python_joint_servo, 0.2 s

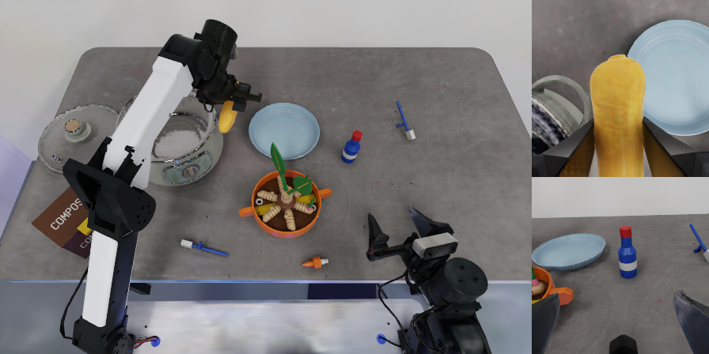R joints 4 0 1 -10 -10 5, 233 -256 130, 95 23 -21, 21 -97 -12, 88. L joints -25 134 143 -70 -2 -7, 502 76 172, 41 -18 -89, -32 -95 4, 34. Camera -3 3 739, 47 0 -88, -2 -100 0
right.servo_j([0.062, -0.005, 0.012, -0.175, -0.182, 0.090])
right.gripper.move(0.088)
left.servo_j([-0.434, 2.331, 2.490, -1.228, -0.029, -0.122])
left.gripper.move(0.034)

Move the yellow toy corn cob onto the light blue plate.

left.servo_j([-0.474, 2.379, 2.492, -1.130, 0.015, -0.044])
left.gripper.move(0.000)
